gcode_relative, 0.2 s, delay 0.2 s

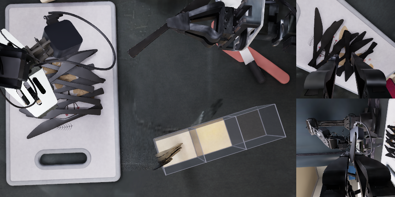R 30 -50 222, 13 99 0, -1 0 -100, 3. L -44 194 67, 0 -4 -100, 79 61 -2, 23. Camera -116 -2 709, 7 -2 -100, 0 -100 2

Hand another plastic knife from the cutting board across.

T1 G91 G1 X0.0 Y0.0 Z0.0 A0.0 B0.0 C0.0 S0.0
T2 G91 G1 X-0.5 Y0.0 Z-4.9 A-0.2 B-0.3 C0.0 S23.0
